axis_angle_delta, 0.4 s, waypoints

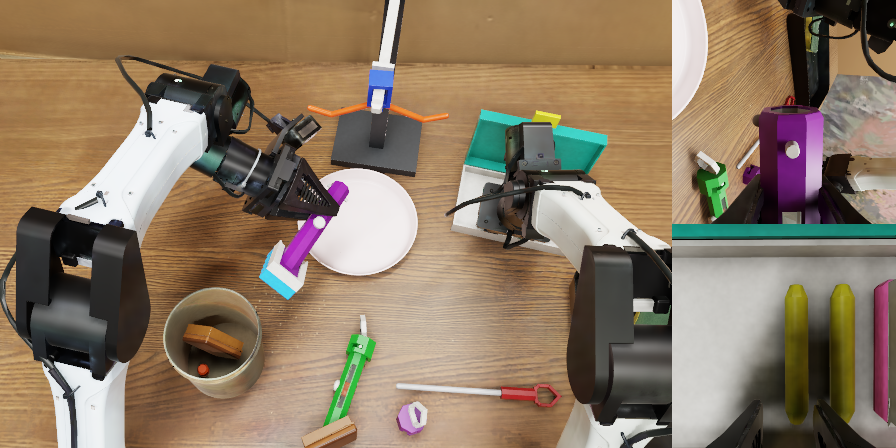R 439 -271 33, 37 -10 -92, -23 -97 1, 27. L 372 4 176, -24 -86 -45, -17 -42 89, 24. Camera -2 -2 867, 46 -1 -89, 1 -100 1

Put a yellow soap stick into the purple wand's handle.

right position: 0.4 -0.2 -1.1; rotation: -0.41 0.47 0.78 0.2; gripper: 2.7
left position: 0.0 0.0 0.0; rotation: 0.58 -0.73 -0.35 0.1; gripper: 0.0
